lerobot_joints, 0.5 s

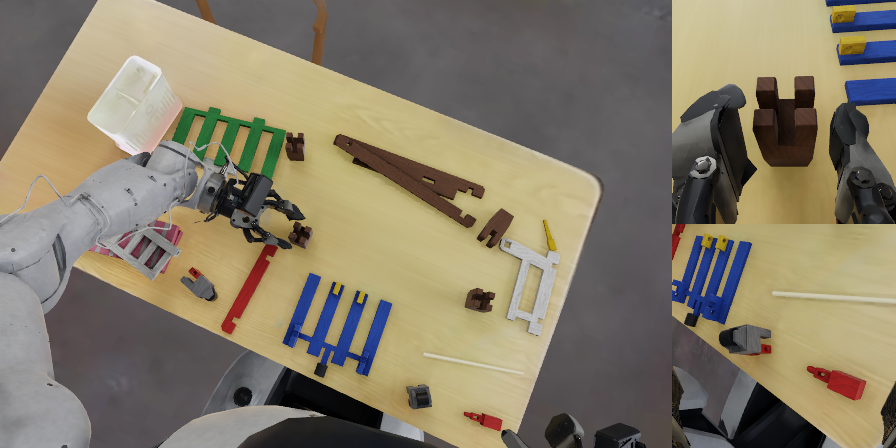R joints -136 -73 130 -126 -10 -41 62, 205 -279 145, 55 67 -49, 38 -73 -56, 120. L joints 46 -44 -16 -55 94 -44 67, 351 191 64, 0 -97 -25, -100 0 -3, 46. Camera 204 42 920, 22 9 -97, 39 -92 0
{"right_j1.pos": -136.3, "right_j2.pos": -73.4, "right_j3.pos": 129.9, "right_j4.pos": -125.5, "right_j5.pos": -9.6, "right_j6.pos": -41.3, "right_j7.pos": 62.4, "right_grip.pos": 100, "left_j1.pos": 46.5, "left_j2.pos": -44.0, "left_j3.pos": -15.5, "left_j4.pos": -54.7, "left_j5.pos": 94.2, "left_j6.pos": -44.1, "left_j7.pos": 66.9, "left_grip.pos": 38}

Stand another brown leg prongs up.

{"right_j1.pos": -136.3, "right_j2.pos": -73.4, "right_j3.pos": 129.9, "right_j4.pos": -125.5, "right_j5.pos": -9.6, "right_j6.pos": -41.3, "right_j7.pos": 62.4, "right_grip.pos": 100, "left_j1.pos": 44.2, "left_j2.pos": -42.2, "left_j3.pos": -12.3, "left_j4.pos": -52.1, "left_j5.pos": 95.2, "left_j6.pos": -43.8, "left_j7.pos": 72.5, "left_grip.pos": 39}
